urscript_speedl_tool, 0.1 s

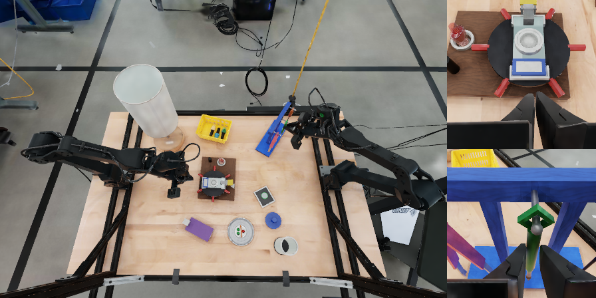R 268 785 460, -69 57 45, 55 0 84, 9. L -138 830 246, 65 76 -3, -3 -1 -100, 0. Camera 932, -1 91 41, 100 1 0

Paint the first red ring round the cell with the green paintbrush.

speedl(in_tool([0.001, 0.000, 0.022, 0.00, 0.00, 0.00]), a=5) # right
rq_move(255) # right
speedl(in_tool([0.000, 0.000, 0.000, 0.00, 0.00, 0.00]), a=5) # left
rq_move(255) # left
